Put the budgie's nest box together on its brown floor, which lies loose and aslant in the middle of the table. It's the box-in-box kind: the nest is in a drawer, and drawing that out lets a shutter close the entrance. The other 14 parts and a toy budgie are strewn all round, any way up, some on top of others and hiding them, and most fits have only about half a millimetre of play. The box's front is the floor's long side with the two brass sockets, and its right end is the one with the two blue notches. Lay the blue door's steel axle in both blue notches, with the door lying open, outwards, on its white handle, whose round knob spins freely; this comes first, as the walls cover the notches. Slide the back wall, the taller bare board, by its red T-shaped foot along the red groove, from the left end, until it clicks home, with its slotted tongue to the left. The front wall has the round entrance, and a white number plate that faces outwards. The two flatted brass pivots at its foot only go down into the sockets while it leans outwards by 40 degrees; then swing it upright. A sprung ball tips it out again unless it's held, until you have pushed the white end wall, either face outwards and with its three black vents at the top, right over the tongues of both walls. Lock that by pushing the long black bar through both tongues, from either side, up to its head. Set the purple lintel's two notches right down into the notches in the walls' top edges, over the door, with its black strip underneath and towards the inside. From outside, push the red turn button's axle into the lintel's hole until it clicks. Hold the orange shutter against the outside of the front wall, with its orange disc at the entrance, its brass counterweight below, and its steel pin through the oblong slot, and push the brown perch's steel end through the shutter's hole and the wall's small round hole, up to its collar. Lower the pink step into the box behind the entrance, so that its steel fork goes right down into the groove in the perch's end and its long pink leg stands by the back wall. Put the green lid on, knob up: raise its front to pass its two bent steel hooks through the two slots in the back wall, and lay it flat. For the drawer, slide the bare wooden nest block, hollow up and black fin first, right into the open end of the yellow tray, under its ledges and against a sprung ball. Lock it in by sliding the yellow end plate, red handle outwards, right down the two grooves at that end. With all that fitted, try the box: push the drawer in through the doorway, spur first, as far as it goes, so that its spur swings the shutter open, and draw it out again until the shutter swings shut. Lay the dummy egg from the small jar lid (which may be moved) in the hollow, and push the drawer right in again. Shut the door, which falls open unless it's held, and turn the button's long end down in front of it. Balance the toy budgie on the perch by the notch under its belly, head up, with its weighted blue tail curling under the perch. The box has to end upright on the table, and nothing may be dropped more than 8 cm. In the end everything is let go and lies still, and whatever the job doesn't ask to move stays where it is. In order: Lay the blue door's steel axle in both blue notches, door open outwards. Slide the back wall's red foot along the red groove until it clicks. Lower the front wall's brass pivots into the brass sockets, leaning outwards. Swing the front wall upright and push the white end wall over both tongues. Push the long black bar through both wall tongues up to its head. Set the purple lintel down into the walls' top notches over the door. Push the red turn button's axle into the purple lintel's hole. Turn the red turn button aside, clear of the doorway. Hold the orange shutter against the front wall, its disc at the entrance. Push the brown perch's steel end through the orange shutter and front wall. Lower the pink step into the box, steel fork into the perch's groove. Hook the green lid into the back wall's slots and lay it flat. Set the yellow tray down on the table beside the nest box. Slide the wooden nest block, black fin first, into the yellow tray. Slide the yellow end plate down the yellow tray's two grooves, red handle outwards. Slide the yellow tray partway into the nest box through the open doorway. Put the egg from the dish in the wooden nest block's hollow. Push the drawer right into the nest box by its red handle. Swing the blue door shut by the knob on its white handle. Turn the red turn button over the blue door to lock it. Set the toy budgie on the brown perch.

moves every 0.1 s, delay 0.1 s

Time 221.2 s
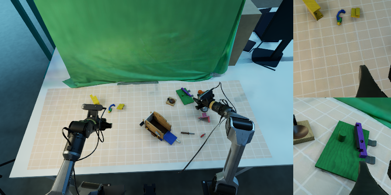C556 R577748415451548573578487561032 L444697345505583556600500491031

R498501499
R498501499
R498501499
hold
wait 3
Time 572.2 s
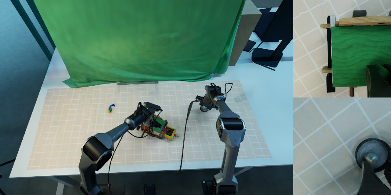C556 R589752398506599515585503447023 L502733359511596525592500460014

R502509502
R502509502
R502508502
R502509502500500499500
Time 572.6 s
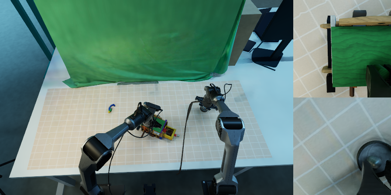C556 R589754398506599516585503447023 L502733359511596525592500460014

R502509502
R502506501
R502503502
R501500503
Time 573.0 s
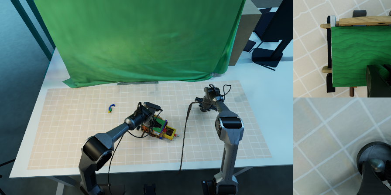C556 R589757398506599514585502447023 L502733359511596525592500460014

R501500503
R501500502
R502500502
R501500502
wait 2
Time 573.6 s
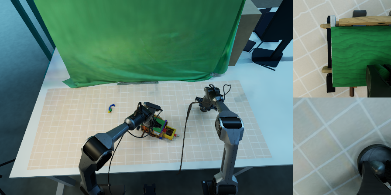C556 R590757399507599515585502447023 L502733359511596525592500460014

hold
hold
R500501499500500500487
R500500499500500500487
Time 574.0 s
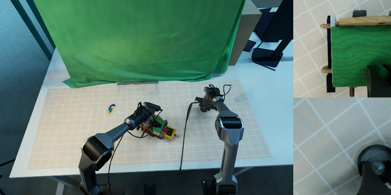C556 R590757399507599516585502447023 L502733359511596525592500460014

R500500500500500500492
R500500500500500500493
R500500500500500500493
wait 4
R500493499
R500486499
R499479499
R498473499
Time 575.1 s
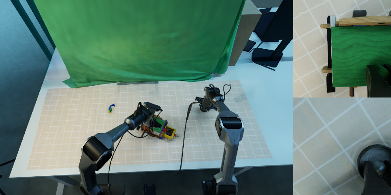C556 R590756399507598516585503447018 L502733359511596525592500460014

R491468497501504503490
R483466494503508506490
R472467489503513510490
R465470485503516513490
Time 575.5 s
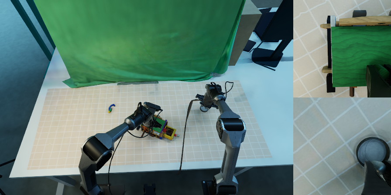C556 R589748398506598517583504445018 L502733359511596525592500460014

R472481487501512510490
R471485485501513511490
R469485481500515512490
R465484478500519515490
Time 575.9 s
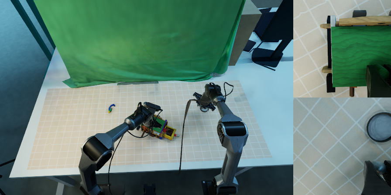C556 R580741394499598519573514433018 L502733359511596525592500460014

R461483479501520516490
R462485479501520516490
R463486479500520516490
R464488478499521516490
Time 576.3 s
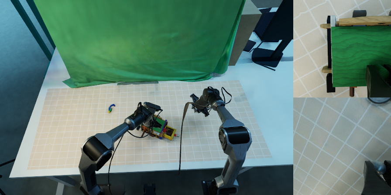C556 R569737385488597519555523419018 L502733359511596525592500460014

R465489477498521516490
R466491476497520516490
R467491476496520516490
R469493476496520516490
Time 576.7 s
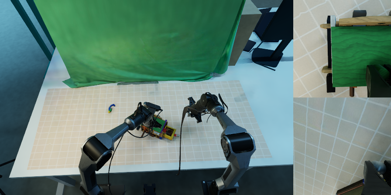C556 R559734377478595520531526409018 L502733359511596525592500460014

R470494476495521516490
R471495476495520515490
R472496476494520515490
R473497476493520515490
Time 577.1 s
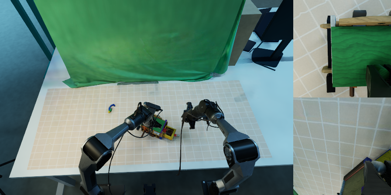C556 R549733367467592520503522403018 L502733359511596525592500460014

R474499476493520515490
R476501477492520514490
R478502480493519513490
R484501486495514509490
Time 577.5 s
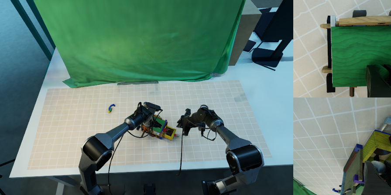C556 R542734358459589520479512403018 L502733359511596525592500460014

R487502490496512508490
R489503492496510507490
R489503492496509506490
R491501494497507505490
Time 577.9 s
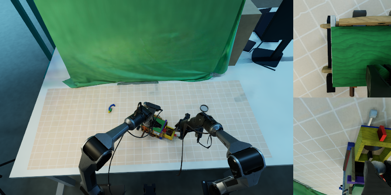C556 R539736354456587521467506406018 L502733359511596525592500460014

R492501497498505504490
R493503498499504503490
R493504499499503503490
R493506498498504502490
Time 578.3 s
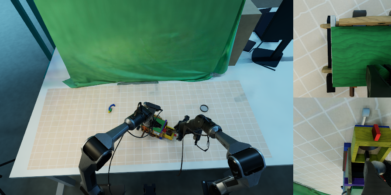C556 R537737353455586522461503408018 L502733359511596525592500460014

R493507499498504502490
R494506499498503502490
R496504499498502502490
R497502500
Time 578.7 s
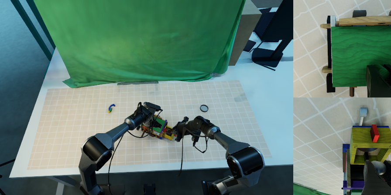C556 R536739352455586522458502409018 L502733359511596525592500460014

R498501499
R498501500
R498501500
hold
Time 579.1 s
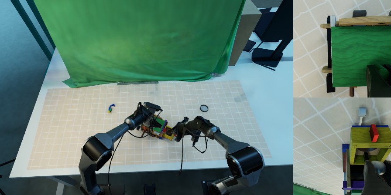C556 R536739352454586522457501410018 L502733359511596525592500460014

hold
hold
hold
hold
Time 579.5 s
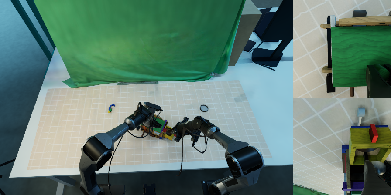C556 R535739352454586522457500410018 L502733359511596525592500460014

R496504502
R493509504500498500490
R494508504
R494507506
R494506507
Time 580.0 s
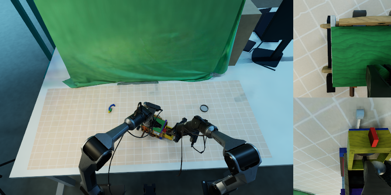C556 R534742352453586519458498409018 L502733359511596525592500460014

R495504506
R495504506
R495504506
R496504505
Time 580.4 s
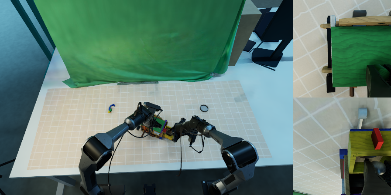C556 R532744353453586519458498409018 L502733359511596525592500460014

R496504505
R496505505
R496505505
R497502504
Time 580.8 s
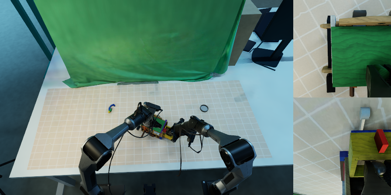C556 R531746354453586519458498409018 L502733359511596525592500460014

R498500503
R499498503
R499498503
R499498503
R500499503
R500499502
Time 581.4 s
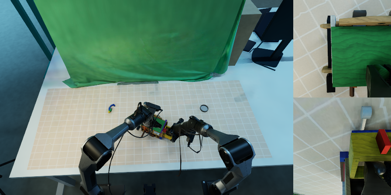C556 R531747354453586520458498409018 L502733359511596525592500460014

hold
hold
hold
hold
R500500500499500500514
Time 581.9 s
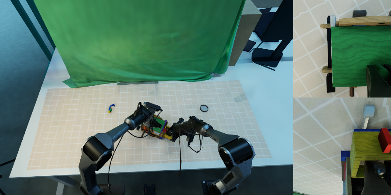C556 R531747355453586521458499409018 L502733359511596525592500460014

R500500500499500500508
hold
hold
hold
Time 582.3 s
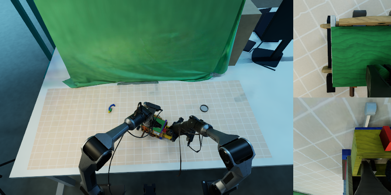C556 R531746355453586521458500409026 L502733359511596525592500460014

hold
hold
hold
hold
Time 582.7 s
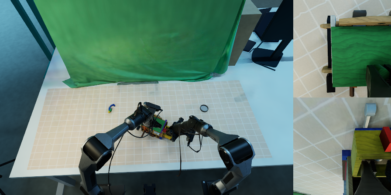C556 R531747355453586521458499409026 L502733359511596525592500460014

hold
hold
hold
hold
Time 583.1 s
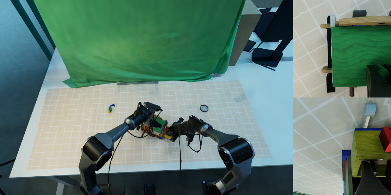C556 R531747355453586521458499409025 L502733359511596525592500460014

hold
hold
hold
hold
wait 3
